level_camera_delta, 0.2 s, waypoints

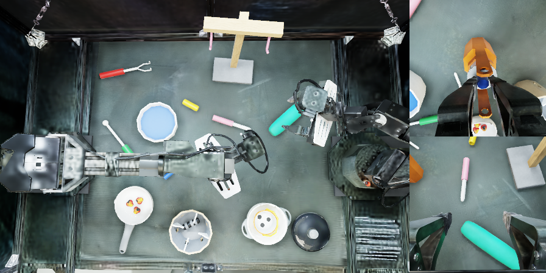R 203 679 137, -62 76 17, 26 0 97, 64. L 7 708 -3, 2 100 0, 47 -1 -88, 14. Camera 843, -3 99 11, 100 3 0

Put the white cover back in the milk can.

R500500501500500500501 L500515501500499502486
